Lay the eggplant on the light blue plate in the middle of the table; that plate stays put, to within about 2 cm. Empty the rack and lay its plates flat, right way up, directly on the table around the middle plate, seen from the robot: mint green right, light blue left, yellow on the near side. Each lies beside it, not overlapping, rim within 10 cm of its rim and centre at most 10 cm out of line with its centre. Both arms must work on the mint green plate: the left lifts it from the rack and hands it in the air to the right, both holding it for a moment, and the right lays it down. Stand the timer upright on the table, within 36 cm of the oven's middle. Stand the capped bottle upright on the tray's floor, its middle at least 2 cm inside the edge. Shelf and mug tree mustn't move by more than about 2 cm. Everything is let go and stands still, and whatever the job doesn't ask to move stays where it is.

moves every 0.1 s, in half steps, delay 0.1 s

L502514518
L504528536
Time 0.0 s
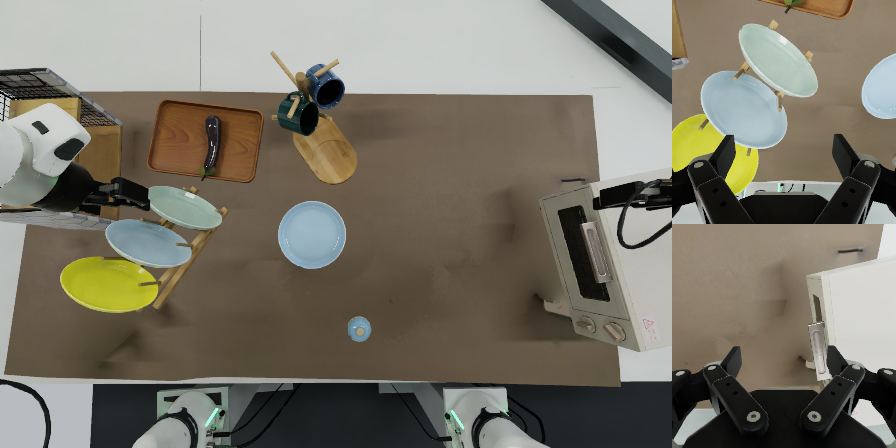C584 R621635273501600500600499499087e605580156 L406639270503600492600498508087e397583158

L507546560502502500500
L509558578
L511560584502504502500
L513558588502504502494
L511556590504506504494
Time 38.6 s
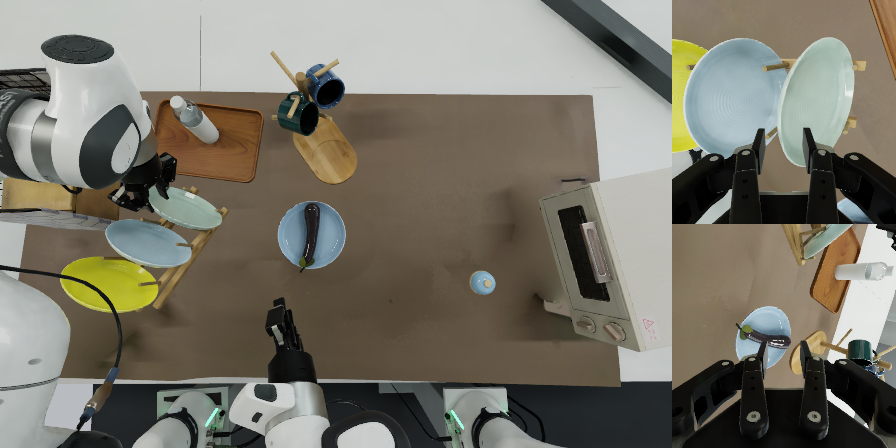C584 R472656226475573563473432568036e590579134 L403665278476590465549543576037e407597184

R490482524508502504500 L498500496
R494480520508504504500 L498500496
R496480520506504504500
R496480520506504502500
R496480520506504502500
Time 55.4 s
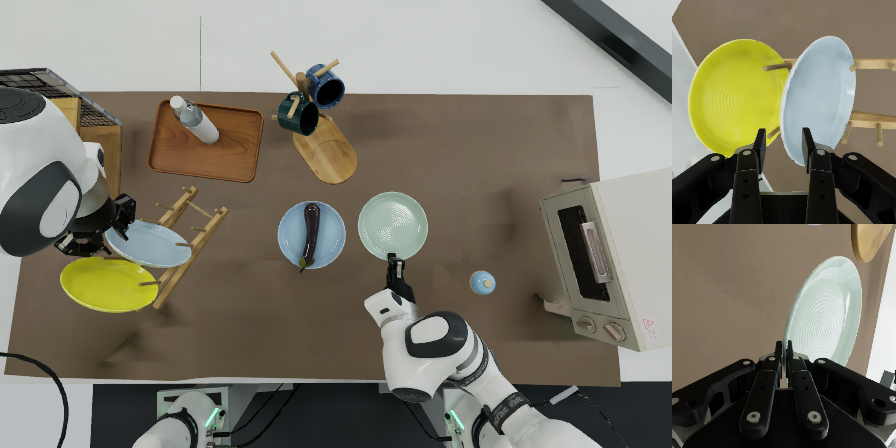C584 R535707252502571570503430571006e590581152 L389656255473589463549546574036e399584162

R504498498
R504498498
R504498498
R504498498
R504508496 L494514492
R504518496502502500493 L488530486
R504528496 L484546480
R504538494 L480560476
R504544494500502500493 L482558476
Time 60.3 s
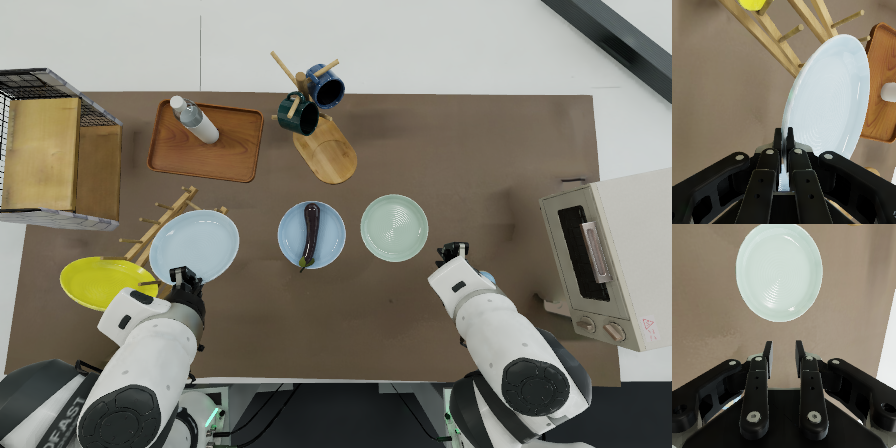C584 R555670251501591542504458591027e611580125 L428662237477592532483463592006e396585105

L536516490530480506493
L542522486532478506493
L546524487536476506493
L536516492532480506493e571532451
L538528492530482506493e585540449
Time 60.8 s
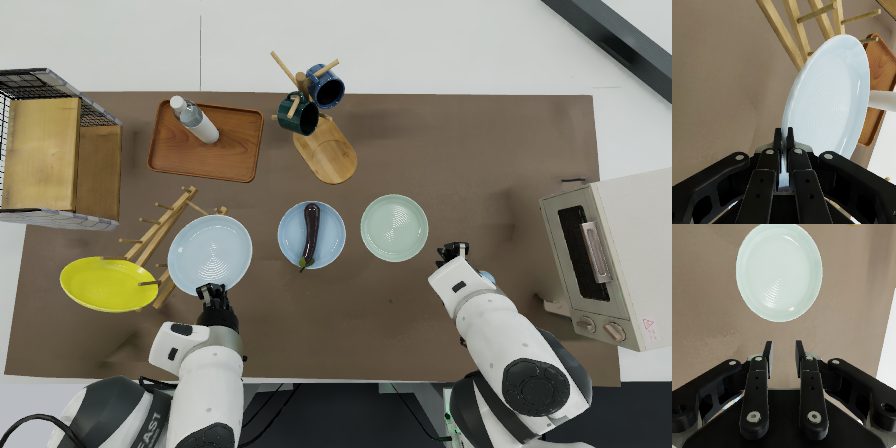C584 R555669251501591542504458591027e611580125 L438670233471584545470447580006e402588099

L534536492532480506493
L536542492532478504493
L526554494528482506493
L514560498524486506493
L506564502522488506493
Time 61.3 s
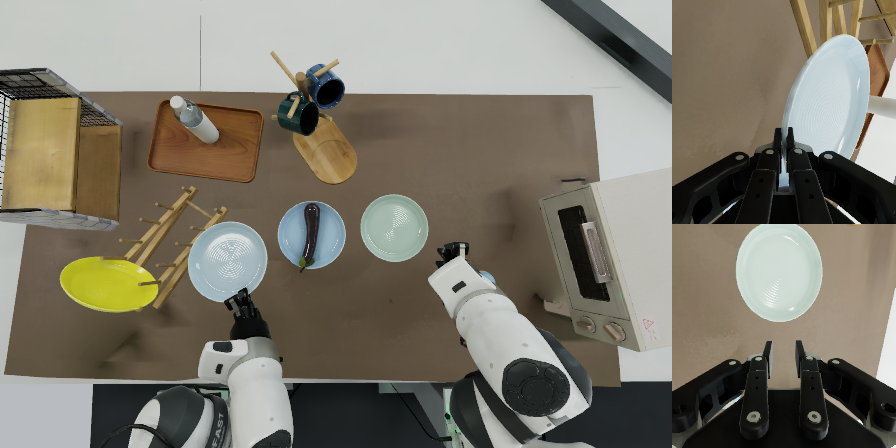C584 R555669251501591542504458591027e611580125 L445684230464576554462435566006e422598091

L506544504516490504493e590590455
L504546506512494504493e576576471
L506544508508500504493
L508548508506504504493
L510546508502504504493e548546495
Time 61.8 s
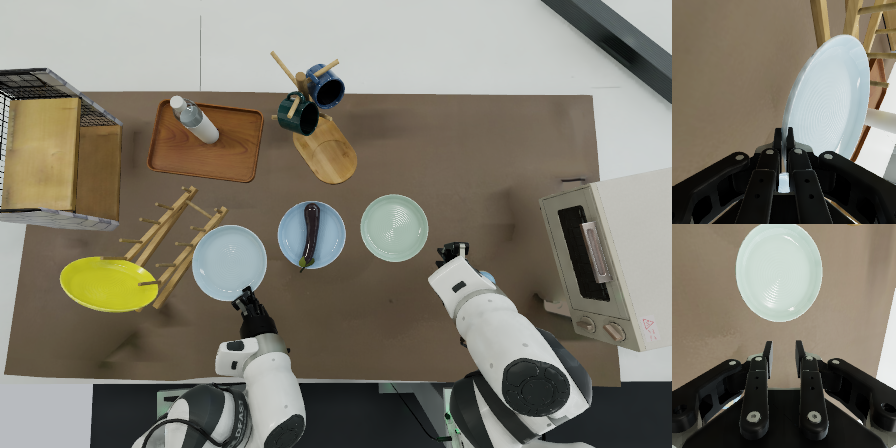C584 R555669251501591542504458591027e611580125 L443696230460572557459430559006e436609087

L516534506e544546492
L518526506500506504493
L518516508502506506493
L520514506502508504493e534552482
L522516504500508504493e534556480
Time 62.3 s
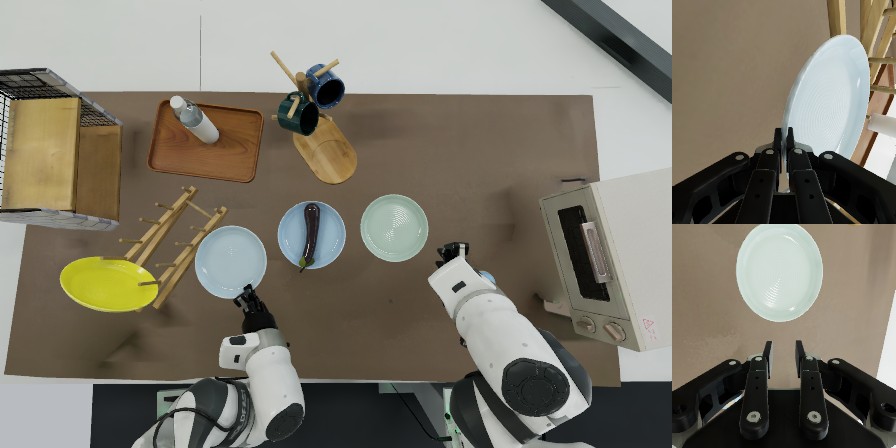C584 R555670251501591542504458591027e611580125 L442703231460572556457431558006e442614087

L520514506500508506493
L518510508502508508493
L520512508502506506493e532558482
L524512506500508504493e530560480
L524508506500508506493
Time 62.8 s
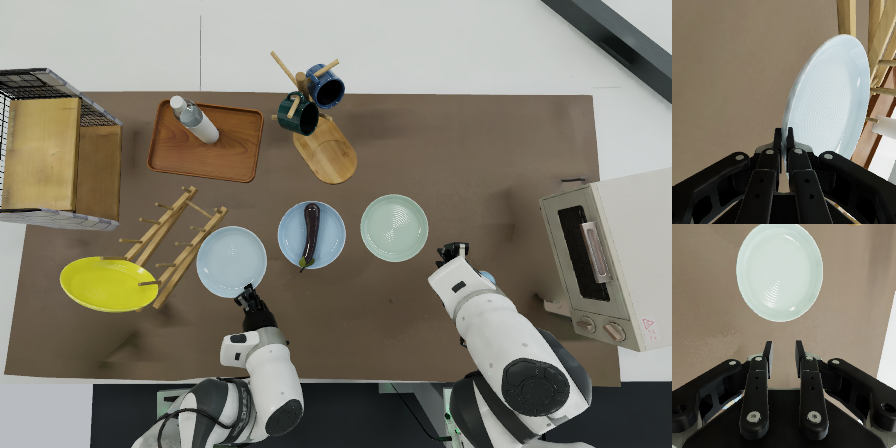C584 R555670251502591542504458591027e611580125 L441706231460572556457431558006e445618086

L526500506500508506493
L528498504500508506493
L530500502498506504493
L532504500496506504493
L528504500496506504493
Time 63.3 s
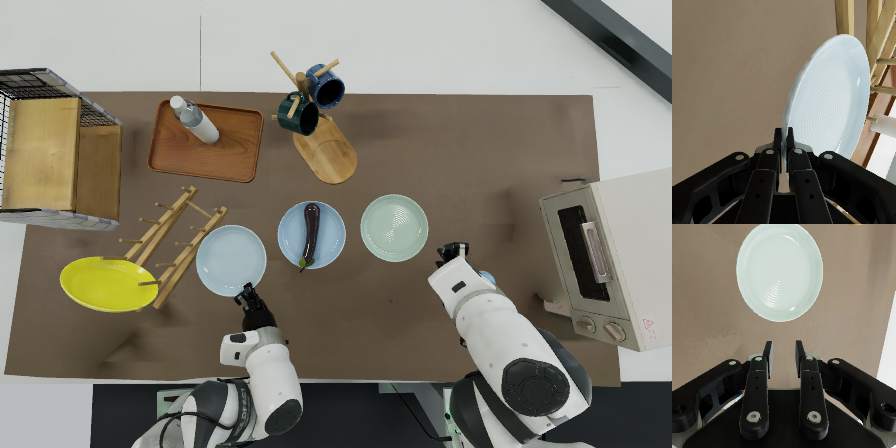C584 R555670251501591542504458591027e611580125 L441706232460571558459430558006e447623084

L520502500
L510500502
hold
hold
hold
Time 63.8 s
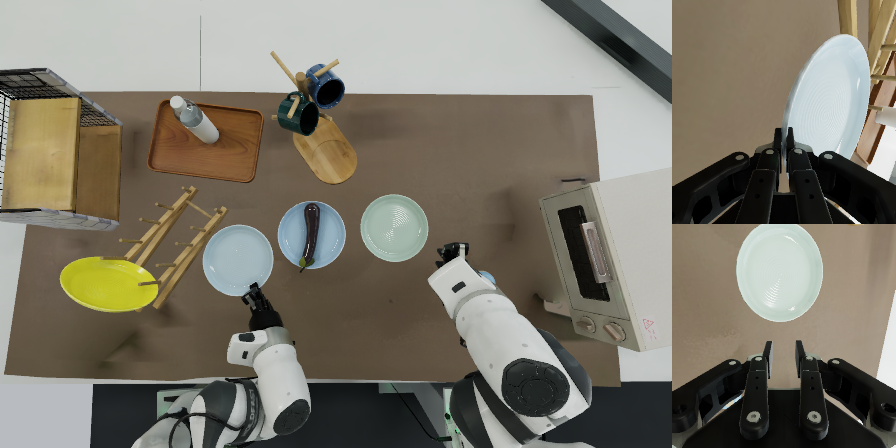C584 R555670251501591542504458591027e611580125 L444706232460571558461429559006e448625084

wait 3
L500510498
L502520496500498500493
L502530496e518534496
L502534498500496502493e522544496
L500528502
